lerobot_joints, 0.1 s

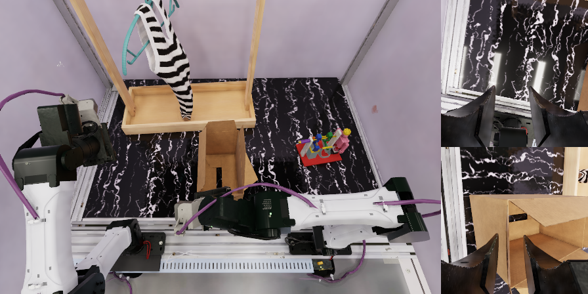R joints 89 80 67 -35 25 -25, 90 45 208, 43 61 -67, 83 2 55, 30. L joints 6 53 77 -72 -4 -3, 197 341 287, 66 14 -74, 20 -98 -1, 43. Camera -118 7 853, 51 2 -86, 0 -100 -2
{"right_j1.pos": 88.5, "right_j2.pos": 80.0, "right_j3.pos": 67.4, "right_j4.pos": -35.4, "right_j5.pos": 24.7, "right_j6.pos": -24.8, "right_grip.pos": 34, "left_j1.pos": 6.2, "left_j2.pos": 53.4, "left_j3.pos": 77.3, "left_j4.pos": -72.1, "left_j5.pos": -3.6, "left_j6.pos": -2.9, "left_grip.pos": 49}

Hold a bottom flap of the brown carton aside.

{"right_j1.pos": 88.5, "right_j2.pos": 80.0, "right_j3.pos": 67.4, "right_j4.pos": -35.4, "right_j5.pos": 24.6, "right_j6.pos": -24.8, "right_grip.pos": 0, "left_j1.pos": 5.7, "left_j2.pos": 52.7, "left_j3.pos": 77.2, "left_j4.pos": -71.1, "left_j5.pos": -3.8, "left_j6.pos": -2.8, "left_grip.pos": 50}
